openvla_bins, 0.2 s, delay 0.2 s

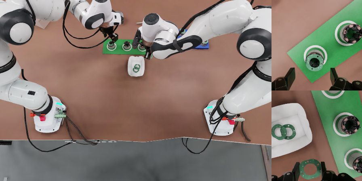R 88 -226 1166, 2 28 96, 33 -91 26, 42. L -172 -341 1203, -1 28 96, 78 60 -17, 64. Camera 1142, 1 -31 -95

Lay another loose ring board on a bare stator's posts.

143 101 136 124 143 158 91 155 155 119 127 133 143 190
